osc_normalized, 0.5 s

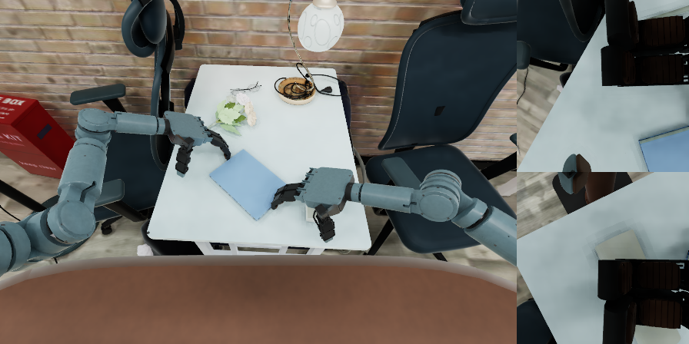R 321 -144 36, -32 -26 -91, -76 -50 41, 145, tips -79 -42 124, -124 -202 93, -101 -218 84, -14 -81 61, 5 -92 53. L 508 189 39, -32 36 -88, 69 -54 -47, 143, tips -82 47 121, -115 204 93, -91 220 84, -12 82 61, 8 92 53. Base. Head 0 56. Camera 61 -2 640, 57 0 -83, 0 -100 0

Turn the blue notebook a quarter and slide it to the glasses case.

[-0.084, 0.008, 0.000, 0.000, 0.000, 0.000, -1.00, 0.000, 0.000, 0.000, 0.000, 0.000, 0.000, -0.003, -0.005, -0.006, 0.000, 0.000, 0.000, 0.000, 0.000, 0.000, -0.012, -0.054, 0.004, 0.000, 0.001, -0.050, -1.00, 0.000, 0.000, 0.000, 0.000, 0.000, 0.000, 0.000, 0.000, 0.000, 0.000, 0.000, 0.000, 0.000, 0.000, 0.000, 0.000, 0.000, 0.002, 0.000, 0.000]
